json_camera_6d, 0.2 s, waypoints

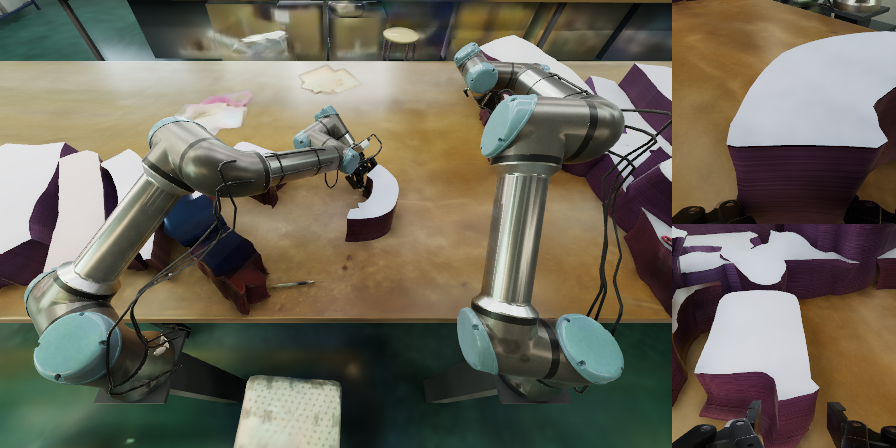R 618 -359 1009, 67 58 46, -29 78 -56, 57. L 137 -131 1005, 56 78 26, -65 62 -44, 69. Camera 762, 0 -58 -81
{"right": {"position": [0.618, -0.359, 1.009], "rotation": [0.686, -0.240, -0.687, -0.290, 0.776, -0.560], "gripper": 0.057}, "left": {"position": [0.137, -0.131, 1.005], "rotation": [0.508, -0.077, -0.858, -0.650, 0.618, -0.441], "gripper": 0.069}}

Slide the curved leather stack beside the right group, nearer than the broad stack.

{"right": {"position": [0.618, -0.359, 1.009], "rotation": [0.687, -0.241, -0.686, -0.290, 0.775, -0.562], "gripper": 0.057}, "left": {"position": [0.162, -0.134, 1.006], "rotation": [0.550, -0.128, -0.825, -0.568, 0.666, -0.483], "gripper": 0.029}}
